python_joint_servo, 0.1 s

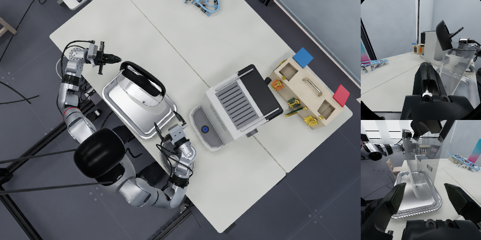R joints -24 -34 12 -21 33 30 53, 250 0 141, 16 98 -12, 99 -16 -2, 81. L joints -8 54 30 25 -52 6 -84, 269 283 186, 65 -75 13, -76 -65 2, 0. Camera 163 -183 1356, 10 11 -99, 74 -67 0
right.servo_j([-0.427, -0.597, 0.204, -0.365, 0.568, 0.526, 0.930])
right.gripper.move(0.081)
left.servo_j([-0.133, 0.939, 0.523, 0.430, -0.902, 0.101, -1.462])
left.gripper.move(0.000)

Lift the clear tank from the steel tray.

right.servo_j([-0.437, -0.592, 0.209, -0.362, 0.562, 0.523, 0.928])
right.gripper.move(0.082)
left.servo_j([-0.164, 0.923, 0.494, 0.440, -0.941, 0.087, -1.484])
